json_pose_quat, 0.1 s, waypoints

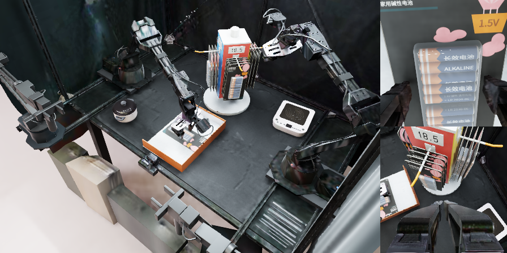R 131 -190 355, 23 55 -80, 92 -40 0, 0. L -120 -2 26, 0 2 -100, -100 -1 0, 55. Camera -758 -557 963, 53 44 -73, 64 -77 0
{"right": {"position": [0.131, -0.190, 0.355], "rotation": [0.173, -0.795, -0.520, -0.261], "gripper": 0.000}, "left": {"position": [-0.120, -0.002, 0.026], "rotation": [0.005, -0.710, 0.705, 0.008], "gripper": 0.055}}

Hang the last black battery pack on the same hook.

{"right": {"position": [0.130, -0.190, 0.354], "rotation": [0.174, -0.798, -0.515, -0.260]}, "left": {"position": [-0.121, -0.002, 0.017], "rotation": [0.007, -0.709, 0.706, 0.009]}}
